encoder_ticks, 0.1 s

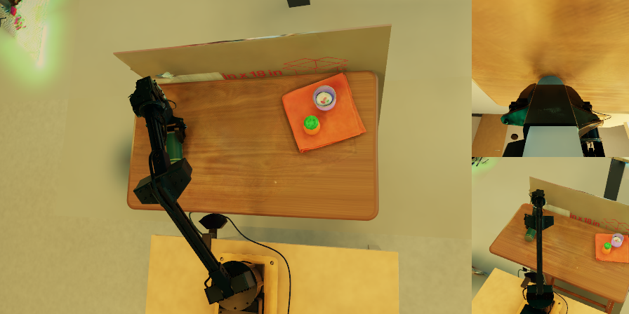R joints 26 53 -36 11 108 19, 327 194 28, -61 -5 -79, 10 -99 -1, 39. Camera 145 -252 879, 15 31 -94, 4 -95 -30
2339,2646,1637,2177,3279,2263,39

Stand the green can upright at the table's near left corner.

2346,2595,1681,2168,3252,2270,0
